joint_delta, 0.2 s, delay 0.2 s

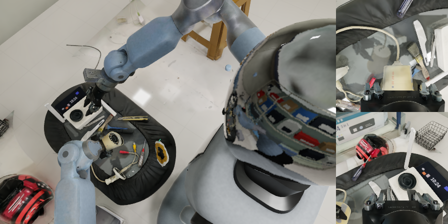R joints 32 64 -93 78 95 -19 -3, 617 17 122, 36 50 -79, 81 -59 -1, 43. L joints 22 -49 24 -99 -158 -14 -64, 466 64 74, 20 -41 -89, 84 -40 37, 62. Camera 78 179 1030, 25 -35 -90, -81 -58 0

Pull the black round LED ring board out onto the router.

R504395500631437564516499 L562476405529479531474487
